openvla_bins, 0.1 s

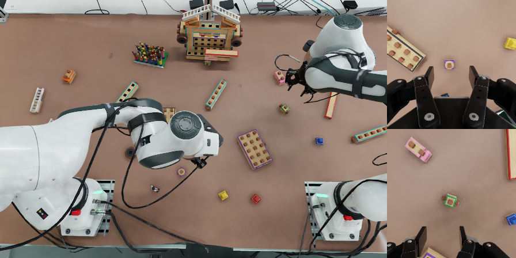R 418 -155 946, 3 36 93, 86 47 -21, 51. L -10 99 854, 2 31 95, 66 71 -25, 56. Camera 1044, -1 -33 -95

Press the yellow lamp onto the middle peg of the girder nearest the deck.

130 128 128 128 128 128 147 143 143 124 128 130 134 161
